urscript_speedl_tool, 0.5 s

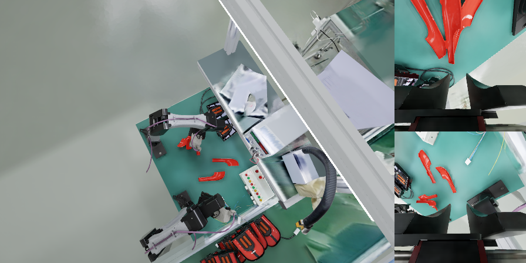R 49 1045 -96, 35 92 14, -26 24 -93, 41. L -6 1146 310, -32 94 7, -92 -33 19, 42. Camera 1252, 0 97 23, 100 0 0

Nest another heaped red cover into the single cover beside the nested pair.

speedl(in_tool([0.000, 0.000, 0.000, 0.00, 0.00, 0.00]), a=5) # right
rq_move(131) # right
speedl(in_tool([0.001, -0.022, 0.062, -0.03, 0.02, 0.03]), a=5) # left
rq_move(153) # left
